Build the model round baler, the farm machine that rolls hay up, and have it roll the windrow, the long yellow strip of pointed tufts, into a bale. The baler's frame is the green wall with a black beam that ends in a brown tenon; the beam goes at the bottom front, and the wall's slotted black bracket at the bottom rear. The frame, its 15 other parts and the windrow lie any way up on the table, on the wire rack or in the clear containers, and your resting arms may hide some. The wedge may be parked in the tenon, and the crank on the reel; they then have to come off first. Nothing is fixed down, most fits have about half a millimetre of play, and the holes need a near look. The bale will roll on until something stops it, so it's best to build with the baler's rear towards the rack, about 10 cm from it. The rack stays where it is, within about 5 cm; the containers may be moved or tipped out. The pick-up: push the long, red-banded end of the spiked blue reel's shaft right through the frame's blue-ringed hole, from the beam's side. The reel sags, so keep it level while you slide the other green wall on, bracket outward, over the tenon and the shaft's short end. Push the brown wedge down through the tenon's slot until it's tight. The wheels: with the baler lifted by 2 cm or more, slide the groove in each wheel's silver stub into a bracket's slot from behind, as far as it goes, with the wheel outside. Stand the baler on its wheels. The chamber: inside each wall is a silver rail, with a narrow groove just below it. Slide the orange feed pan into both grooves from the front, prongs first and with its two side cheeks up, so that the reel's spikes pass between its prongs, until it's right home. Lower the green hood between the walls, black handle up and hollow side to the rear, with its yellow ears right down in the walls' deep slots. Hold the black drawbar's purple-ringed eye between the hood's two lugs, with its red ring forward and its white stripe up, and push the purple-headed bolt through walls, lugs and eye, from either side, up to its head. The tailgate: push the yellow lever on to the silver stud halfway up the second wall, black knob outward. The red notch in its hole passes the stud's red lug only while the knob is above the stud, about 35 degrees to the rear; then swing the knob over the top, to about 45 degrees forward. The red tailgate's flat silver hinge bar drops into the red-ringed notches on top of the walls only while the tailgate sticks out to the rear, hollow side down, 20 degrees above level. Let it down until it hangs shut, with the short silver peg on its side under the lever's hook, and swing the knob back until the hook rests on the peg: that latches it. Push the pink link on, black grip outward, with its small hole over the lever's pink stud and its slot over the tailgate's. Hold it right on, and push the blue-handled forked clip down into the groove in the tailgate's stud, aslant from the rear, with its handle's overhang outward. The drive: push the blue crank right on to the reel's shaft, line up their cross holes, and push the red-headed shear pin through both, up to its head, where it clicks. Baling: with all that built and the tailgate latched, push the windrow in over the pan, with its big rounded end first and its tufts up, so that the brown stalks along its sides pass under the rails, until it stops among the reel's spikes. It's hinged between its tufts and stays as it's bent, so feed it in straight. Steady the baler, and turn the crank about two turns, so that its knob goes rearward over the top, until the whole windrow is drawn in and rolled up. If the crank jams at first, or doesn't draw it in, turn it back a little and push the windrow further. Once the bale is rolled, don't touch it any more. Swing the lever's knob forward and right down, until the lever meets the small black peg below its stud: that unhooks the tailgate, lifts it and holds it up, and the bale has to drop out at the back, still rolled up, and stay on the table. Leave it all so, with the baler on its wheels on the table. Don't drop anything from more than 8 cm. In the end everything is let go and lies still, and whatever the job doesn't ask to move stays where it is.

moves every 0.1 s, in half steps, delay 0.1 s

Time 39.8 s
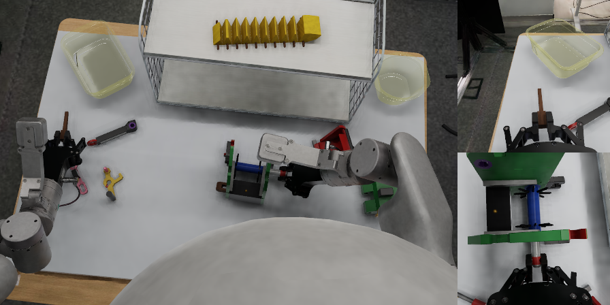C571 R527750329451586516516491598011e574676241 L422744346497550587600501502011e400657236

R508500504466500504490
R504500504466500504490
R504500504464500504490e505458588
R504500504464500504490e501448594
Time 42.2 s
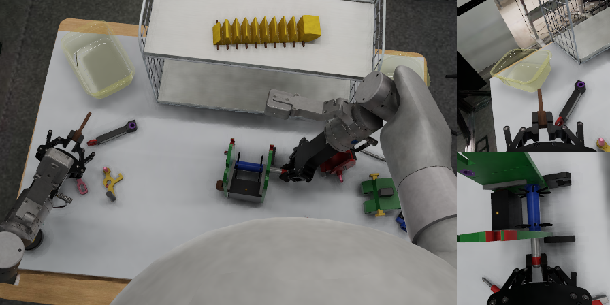C571 R527750328446581478515535592011e571662271 L430739344529532590584536460011e398655239

L516494497517526517490
L518492497519526519490
L518494497519526519490
L518494497519526517490
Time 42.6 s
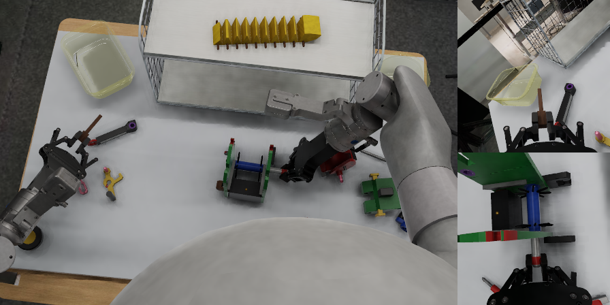C571 R527750328446581478515535592011e571662271 L434738343543526587569552450011e399656242

L516492497519526517490
L518492497519526519490
L518492499519524519490
L518492499521524517490
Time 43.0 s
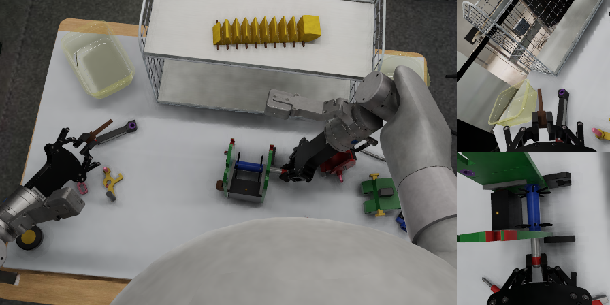C571 R527750328446581478515535592011e571662271 L437736341556521580551568447011e401657246

L518492497521524517490
L518494499521524517490
L518492499521524517490
L518492499521524517490
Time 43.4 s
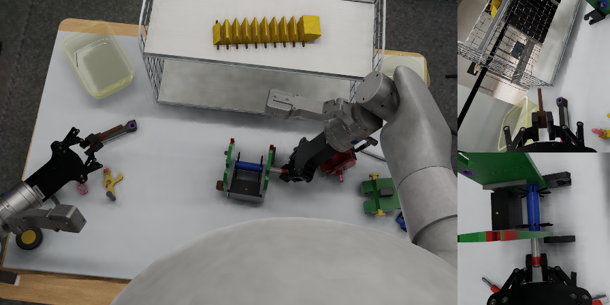C571 R527750328446581478515535592011e571662271 L441735340568517572531582451011e404659251

L518492497521524517490
L520494499523524517490
L518494499523524517490
L518494499523524517490
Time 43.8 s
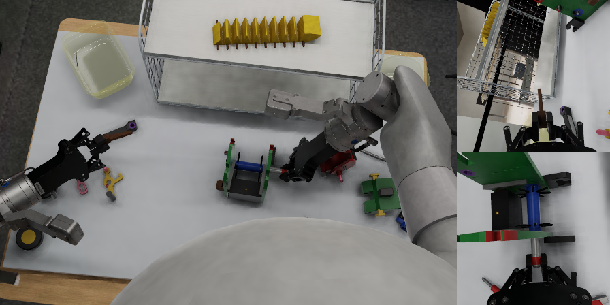C571 R527750328446581478515535592011e571662271 L445733339578515561513591462011e406659257

L518494499523522517490
L520494499523522517490
L520494497523524517490
L512496501513514511490
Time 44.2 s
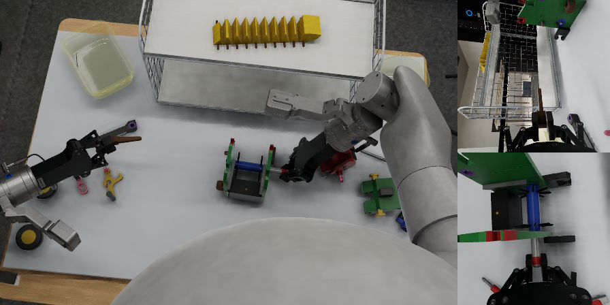C571 R527750328446581478515535592011e571662271 L449732337585515550496597477011e408658262

L510498501511512509490
L510498495515516511490
L512496499517514511490
L512496499515514509490
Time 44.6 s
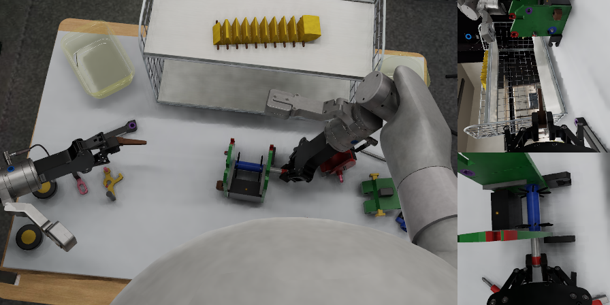C571 R527750328446581478515535592011e571662271 L451731337589517543487598488011e409657265

L512496497515516509490
L512498499515514511490
L508498500510510507490
L504500500504504504490
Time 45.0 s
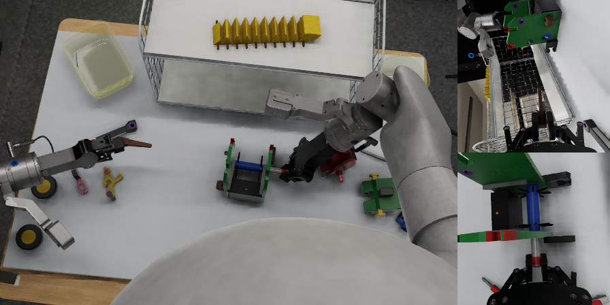C571 R527750328446581478515535592011e571662271 L453730336592519536480598500011e410656268

hold
hold
hold
hold
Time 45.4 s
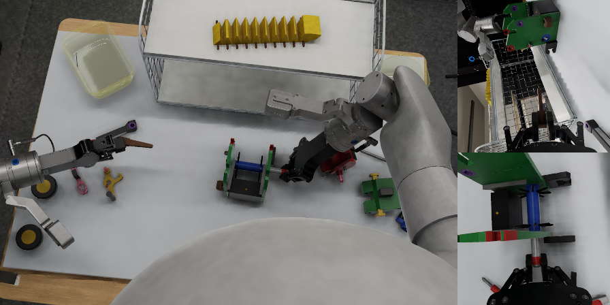C571 R527750328446581478515535592011e571662271 L454730336592519535479598501011e409656268

L506500498508510508490
L514496495519520513490
L520490497525524515490
L520492497525524515490
L518494497525524517490
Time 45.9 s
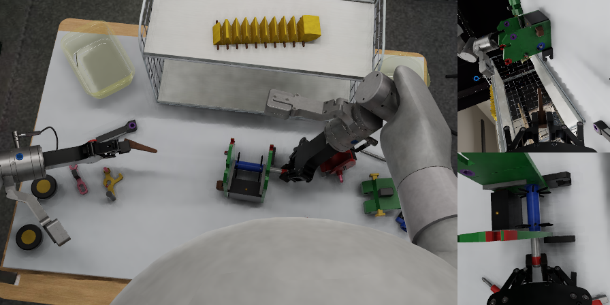C571 R527750328446581478515535592011e571662271 L456730335594524525471594518011e409654270

L518492497525524517490
L518492495525524515490
L518494495525524515490
L520494497525524515490
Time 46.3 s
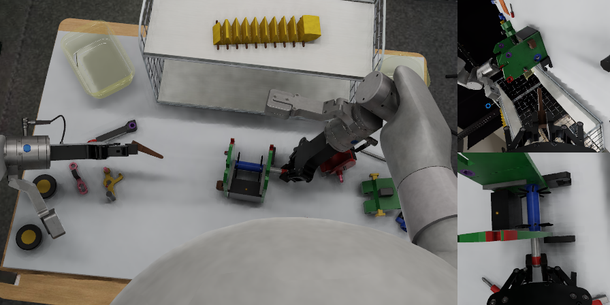C571 R527750328446581478515535592011e571662271 L460729334594532514465585540011e407650272

L518492497525524515490
L518492495525524515490
L518494495525524515490
L518494497525524515490
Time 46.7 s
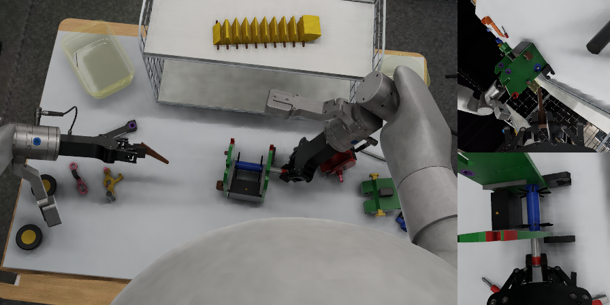C571 R527750328446581478515535592011e571662271 L463729332591540504465572560011e404646274

L518494497525524515490
L518494495525524515490
L518494495525524517490
L518494495523524517490
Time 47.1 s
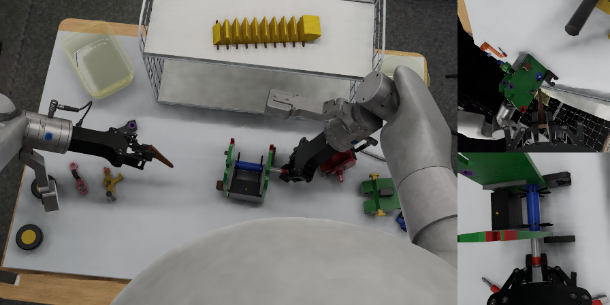C571 R527750328446581478515535592011e571662271 L467729331586551497470556577011e402642275

L518492497523526515490
L518494497525526515490
L518494497525524515490
L518494495523524515490
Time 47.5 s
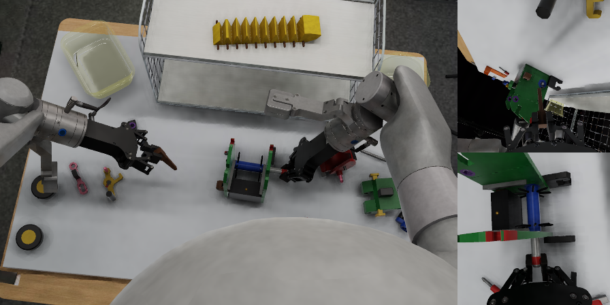C571 R527750328446581478515535592011e571662271 L470728330578562492480538590011e401638277

L518494495523526515490
L518494497523526515490
L518494497523524517490
L518496495523524517490e501462524
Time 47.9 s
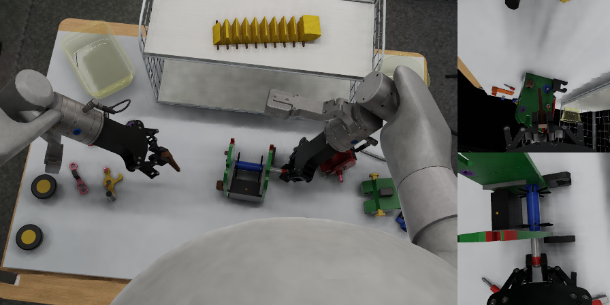C571 R527750328446581478515535592011e571662271 L473728329569572489493521598011e400634278

L518496495521526517490e504458528
L514494495521528519490
L520494497521526517490
L543496487515516509490
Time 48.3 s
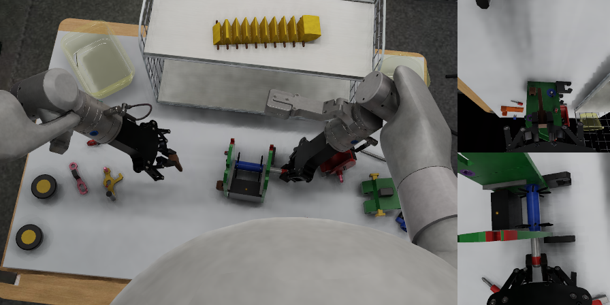C571 R527750328446581478515535592011e571662271 L476728328557582490510505599011e401628283

L565496482506508504490e524482533
L559498479502506502490e526478535
L545502487502504504490
L539508490
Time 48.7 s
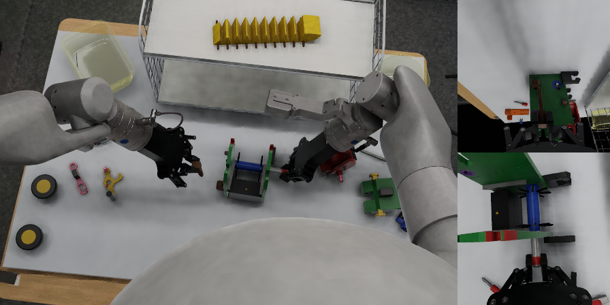C571 R527750328446581478515535592011e571662271 L486728325553584491516501599011e404626287

L539508488
L531508486e523486525
L523506491e524478527
L512508497
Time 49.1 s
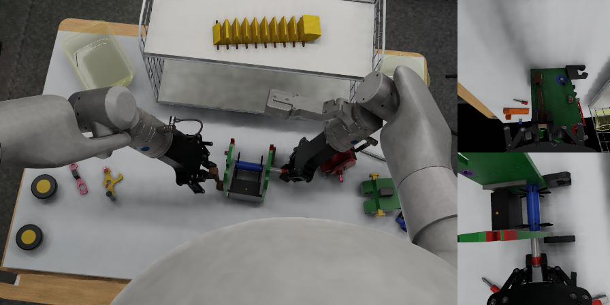C571 R527750328446581478515535592011e571662271 L493729323553584491515501599011e408626291

L510510499
L508510498
L508512496e519484519
L506512498e523480523
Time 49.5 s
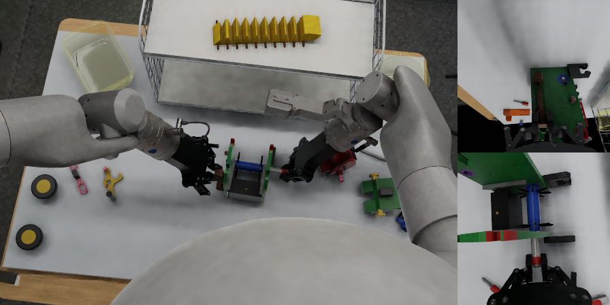C571 R527750328446581478515535592011e571662271 L496731322553584491516501599011e411625293

L504510502
L504508502
L502504500
Le506492506
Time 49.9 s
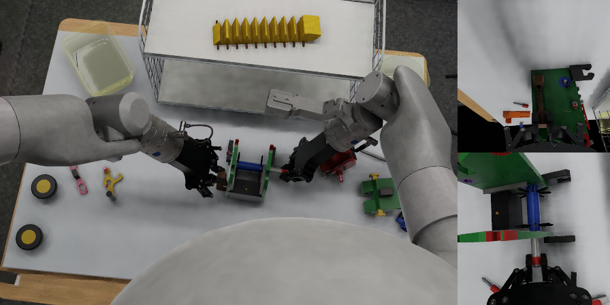C571 R527750328446581478515535592011e571662271 L496732322553584491516501599011e414623296

Le506492506
hold
hold
hold
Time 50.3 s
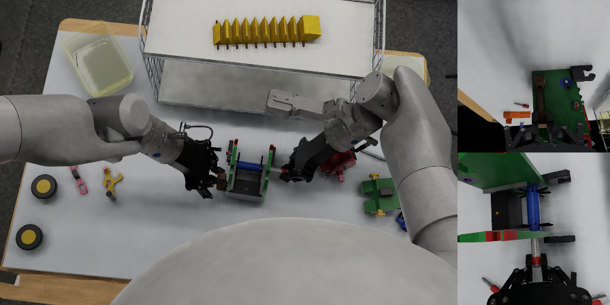C571 R527750328446581478515535592011e571662271 L496733322553584491516501599011e414622296

hold
L504500500500500506490
L506500500501498514490
L508498498503498516490
L508498498503498514490
L504502498500498508490e519486513
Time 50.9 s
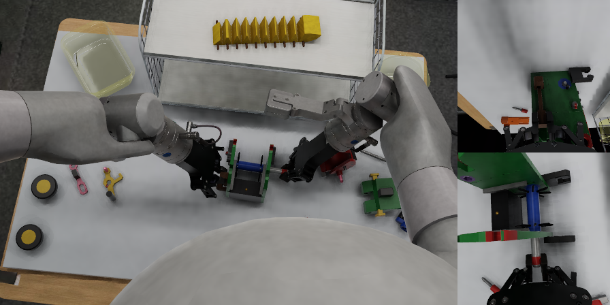C571 R527750328446581478515535592011e571662271 L497733322545589493514501599011e417621298

L502506498e515488511
L500508500
L500508500
L500506498
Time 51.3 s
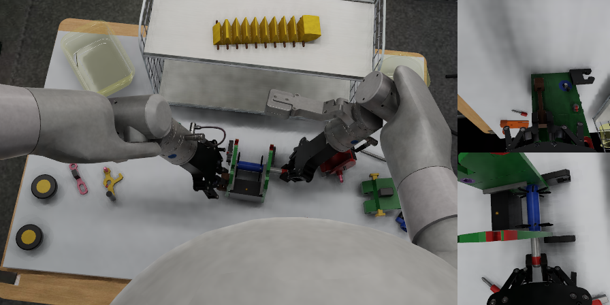C571 R527750328446581478515535592011e571662271 L498734322543590493513501599011e419619300

L500504498
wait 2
L502512498
L504522498
L504518498
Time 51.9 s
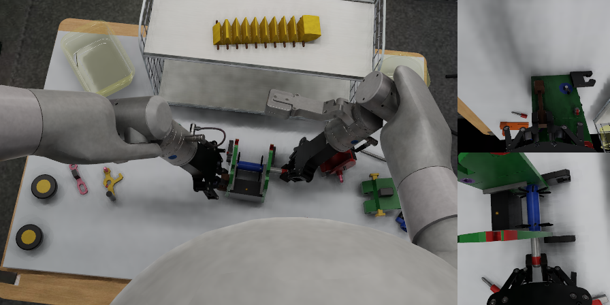C571 R527750328446581478515535592011e571662271 L498736322543590493513501599011e420620300

L504516498
L502516498
L502516496
L502514496
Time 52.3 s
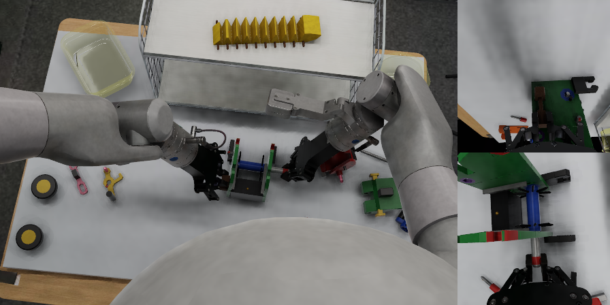C571 R528750329446581478515535592011e571662271 L498738322544590493513501599011e421622300

R498500498 L502516496
R498500498 L502520496
R498500498 L502522496
R496500498 L502526496
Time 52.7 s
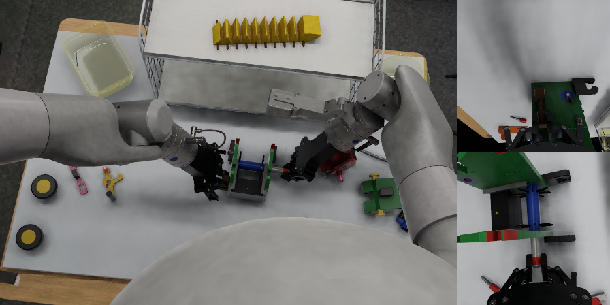C571 R528750329446581478515535592011e571662271 L498738322544590493513501599011e421622300

R496500498 L502526496
R496500498 L502524494
R496500498 L504520494
R496500496 L504518494
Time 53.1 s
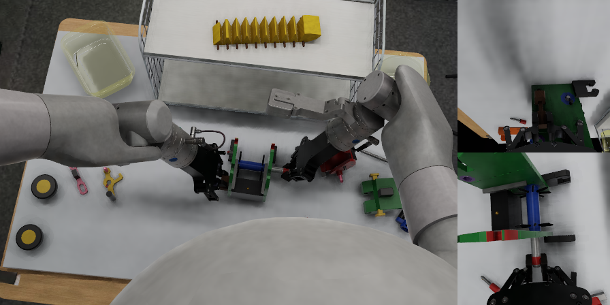C571 R528750329446581478515535592011e571662271 L498740322544590493513501599011e421623300

R496500496 L504518494
R496500496 L504516494
R496500496 L502516494
R496500496 L502514494
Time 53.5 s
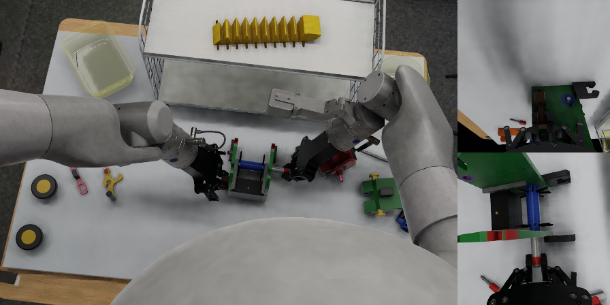C571 R528750329446582479516535593011e571662271 L498740323544590493513501599011e422623300

R496500496 L502512494
R494500496 L502512494
R494500496 L502512494
R494500496 L502512494
R494500496 L502512494
R494500496 L502510494
R494500496 L502510494
R494500496 L502510494
R494500496 L502510494
R494500496 L502510494
R494500496 L508508494504504506491
R494500496 L512504495509508510491
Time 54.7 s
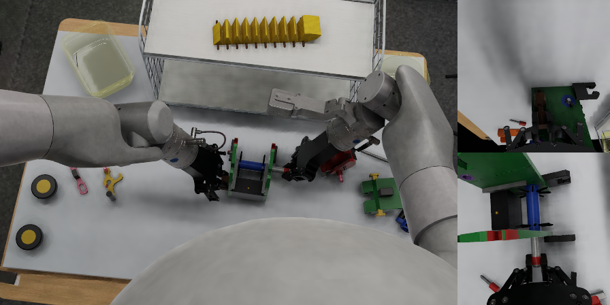C571 R528750329446582479516535593011e571662271 L498740323543590493513501599011e422624300

R494500496 L514508495506508508490
R494500496 L514512493504504504490
R494500496 L514516493
R494500496 L514520493
